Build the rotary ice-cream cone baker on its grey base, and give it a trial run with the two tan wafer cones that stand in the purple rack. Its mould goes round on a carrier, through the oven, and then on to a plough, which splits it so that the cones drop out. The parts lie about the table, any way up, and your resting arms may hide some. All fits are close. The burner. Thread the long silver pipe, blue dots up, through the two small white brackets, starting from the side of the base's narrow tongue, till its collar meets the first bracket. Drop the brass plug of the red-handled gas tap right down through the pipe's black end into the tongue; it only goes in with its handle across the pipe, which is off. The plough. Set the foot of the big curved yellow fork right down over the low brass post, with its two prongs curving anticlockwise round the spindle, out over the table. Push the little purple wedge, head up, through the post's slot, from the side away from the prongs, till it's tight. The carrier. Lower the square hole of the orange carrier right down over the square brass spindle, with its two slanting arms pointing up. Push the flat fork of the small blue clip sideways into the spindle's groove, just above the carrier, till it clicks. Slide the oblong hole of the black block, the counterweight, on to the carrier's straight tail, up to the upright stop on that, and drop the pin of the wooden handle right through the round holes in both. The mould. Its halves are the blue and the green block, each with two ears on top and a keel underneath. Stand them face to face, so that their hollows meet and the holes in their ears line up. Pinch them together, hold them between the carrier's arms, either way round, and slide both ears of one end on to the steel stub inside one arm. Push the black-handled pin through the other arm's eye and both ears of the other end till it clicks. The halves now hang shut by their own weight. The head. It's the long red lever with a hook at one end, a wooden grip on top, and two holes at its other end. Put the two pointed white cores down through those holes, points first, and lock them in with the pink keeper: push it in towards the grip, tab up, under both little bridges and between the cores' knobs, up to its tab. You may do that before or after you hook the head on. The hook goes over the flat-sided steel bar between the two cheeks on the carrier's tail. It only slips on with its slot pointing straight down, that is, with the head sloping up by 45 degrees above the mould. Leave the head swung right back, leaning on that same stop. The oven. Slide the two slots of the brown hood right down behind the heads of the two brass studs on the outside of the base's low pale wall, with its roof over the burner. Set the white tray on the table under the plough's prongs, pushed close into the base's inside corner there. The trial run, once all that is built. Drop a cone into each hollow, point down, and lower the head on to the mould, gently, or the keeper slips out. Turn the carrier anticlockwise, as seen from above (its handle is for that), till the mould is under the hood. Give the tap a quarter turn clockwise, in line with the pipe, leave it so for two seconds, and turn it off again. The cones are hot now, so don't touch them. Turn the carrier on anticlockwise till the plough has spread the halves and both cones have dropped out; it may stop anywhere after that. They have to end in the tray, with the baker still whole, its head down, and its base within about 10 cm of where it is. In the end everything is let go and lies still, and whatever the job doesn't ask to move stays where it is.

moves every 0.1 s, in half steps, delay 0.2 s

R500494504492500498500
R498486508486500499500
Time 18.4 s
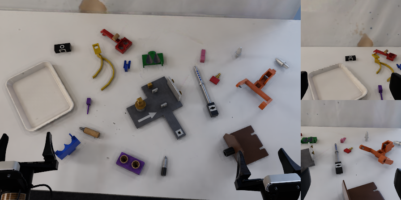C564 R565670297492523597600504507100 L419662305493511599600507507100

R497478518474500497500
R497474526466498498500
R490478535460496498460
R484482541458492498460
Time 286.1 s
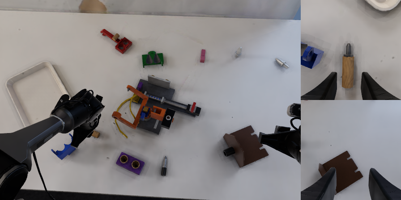C564 R577657306512579560599498484038 L445702325478597510536498593030

L498518498496504504500
L500518498496504504500
L500518498496504504500
L500518498496504504500
L502518498496504504500
L502518498496504504500
L502518498496504504500
L502518498496504504500
L502518498496504504500
L500514500
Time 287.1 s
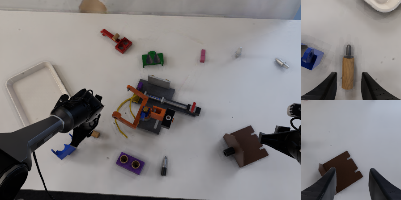C564 R577657306512579560599498484038 L444703325478597509536499593030

L502506500
hold
hold
hold
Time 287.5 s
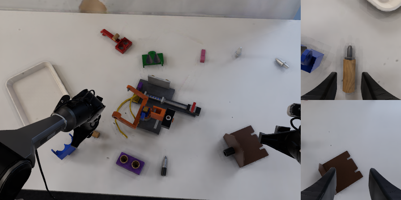C564 R577657306512579560599498484038 L444704325477597508537501593030

L498520502
L492536502
L488548505498500500500
L486550505
L488540505
L488532503
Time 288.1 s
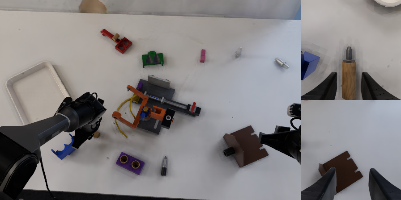C564 R577657306512579560599498484038 L444711325477597508539502592030

L490522503
L492516502
L494510500500496500470
L494506500500496500470
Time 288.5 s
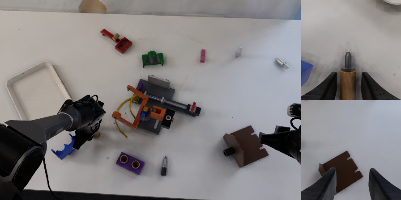C564 R577657306512579560599498484038 L443715326477597508539502592030

L494504498500496500482
L494504498500496500482
L494504498500496500482
L494480498
L494456498
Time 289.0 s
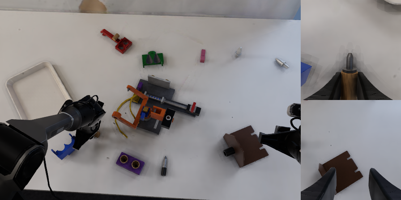C564 R577657306512579560599498484038 L443715326477597508538501592018

L494448498
L496446500
L500464500
L500478502
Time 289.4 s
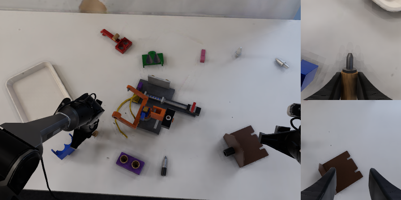C564 R577657306512579560599498484038 L442710325476597508539502592018

L500486502
L500486502
L500488502
L500488504
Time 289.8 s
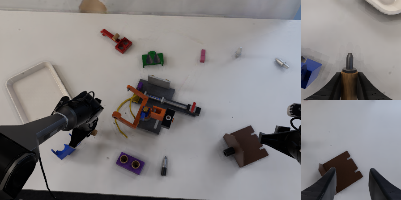C564 R577657306512579560599498484038 L441708325476597508538502592018

L500488502
L502488502
L502488502
L502488502
L500488502
L502488504
L500490502
L500492502
L500492502
L500492502
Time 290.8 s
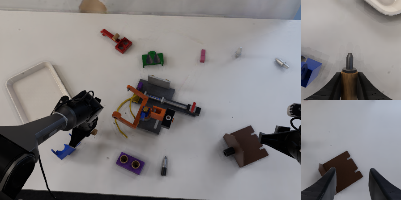C564 R577657306512579560599498484038 L442708325476597508538502593018

L500494502
L500494502
L500492502
L500492502
L500494502
L500494502
L500492502
R488500503500502508495 L511478513506498494490
R478502507501504516495 L521462525511498487490
R465502512499508526500 L532442534517498483490
R455502514500508532500 L538432540521498479490
R457502514500508532500 L536436536519498481490
R455502512498508532500 L536432532519498479490
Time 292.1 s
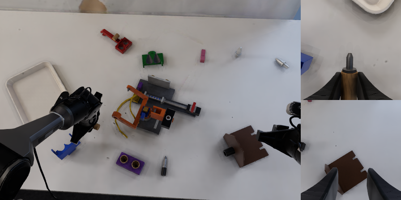C564 R574657307506580560598508481034 L446701330483597515537492592018

R453500513498508532500 L536426530519498477490
R453500513498508532500 L536424528519498477490
R447500513496510536500 L543424518516500471490
R443498515494510540500 L551424509514500467490
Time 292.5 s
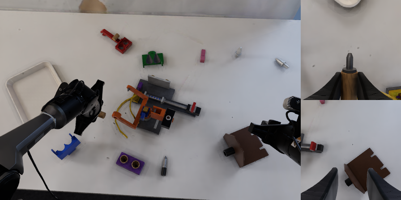C564 R567657309495580559594524476034 L452691335494597526535478591018

R453496513496508532500 L542440504511502471490
R448494511494510534500 L549452487502502468490
R441494511492512538500 L557464473494504464490
R433492512488514545500 L566466464492506458490
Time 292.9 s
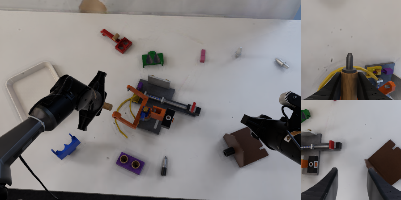C564 R559657311483580557587540470034 L459682335509595530532469590018

R431490512486514547500 L568468460490506454490
R430488510484514547500 L568466460490506454490
R430488508484514545500 L566466460490506454490
R430486506482514545500 L564458465494504454490
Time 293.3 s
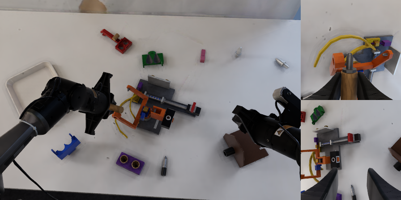C564 R548656313468578554572557460034 L470677329532592523527467591018

R432484506480514545500 L562452467496504454490
R434482505478514545500 L561446473498502454490
R434482503478512543500 L559442479499500452490
R434482501476512543500 L549440485502498456490
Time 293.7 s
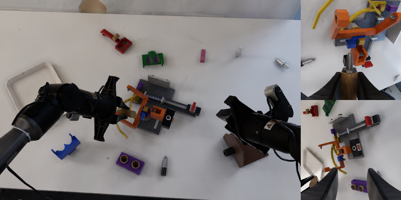C564 R538655314454574548553567448034 L480671323554582518521466592018

R434480499476512541500 L542440492502498460490
R436478499474512541500 L530450496504496468490
R436478499472512542500 L522460499503496476490
R438476499470512540500 L514470501503496482490
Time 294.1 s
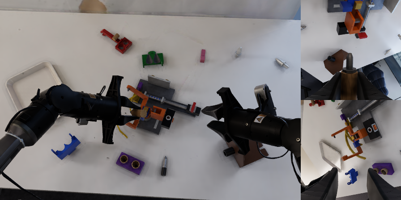C564 R528652314441569542534569435034 L488663321571568518513463592018

R440476499470512540500 L508476504503496486490
R442474497468512538500 L504482504504496492490
R442474497468510538500 L500488504504496494490
R442474497466510538500 L498492506
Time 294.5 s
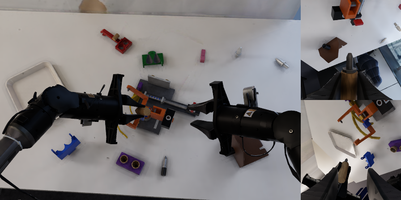C564 R518649314430562536515562423034 L490660320575563518510461592018

R442474495466510538500 L498492506
R444478497468508534500 L498492506
R450480499471508528500 L498492506
R464486500481506519500 L498492506
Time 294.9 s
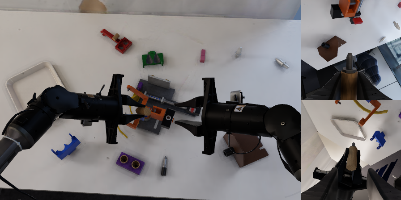C564 R509646313421553530499548412034 L490660320576563518510461592018

R470496504489504513500 L498492506
R474502505494502506500 L500494504
R476506505 L500496502
R480506505
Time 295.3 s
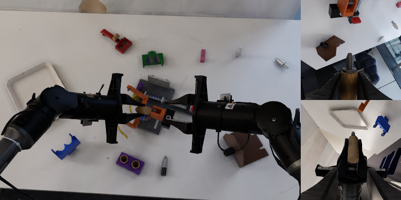C564 R504645314418550528494541409034 L490659321576562520508460591018

R484502503
R482502503
R482502503
R482502505
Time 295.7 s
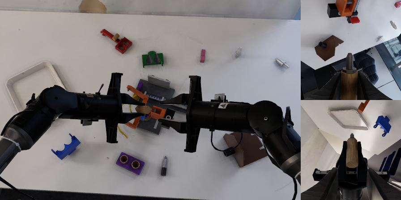C564 R502647315418550528494541409034 L490659321576562520508460591018

R488500503
R492498500
R494496500
R496496498
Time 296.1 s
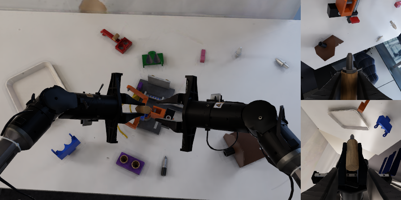C564 R500648315418550528493540409034 L490659321576562520508460591018

R496496498
R496496498
R496496498
R496496498
R496498498
R496498498
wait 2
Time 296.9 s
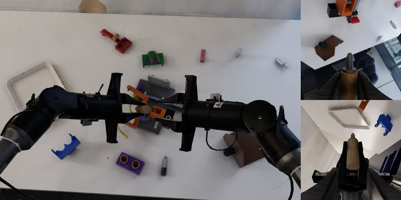C564 R500647315418549528493540409034 L490659321576562520508460591018

hold
R484508505
R472514507
R476514509
R478512509502500502500
R480510509
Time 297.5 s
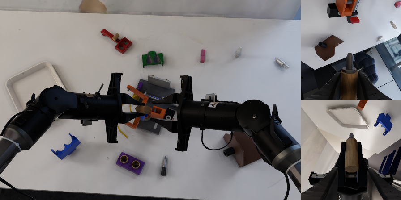C564 R497649316418550527494539408034 L490659321576562520508460591018

R480510509
R484510507
R486508507
R486508507
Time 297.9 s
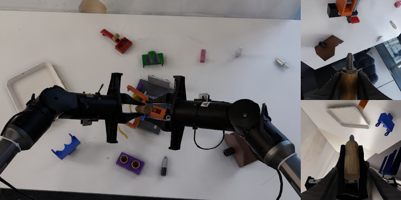C564 R493651317417549527493540409034 L490659321576562520508460591018

R488506507
R490504507
R492504504
R494502502502500500467
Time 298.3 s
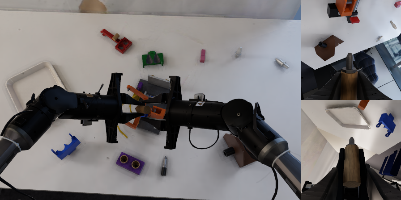C564 R491652318417549527493540409034 L490659321576562520508460591018

R498500502502500500467
R500500502500500500482
R500500500500500500483
R500500500500500500483
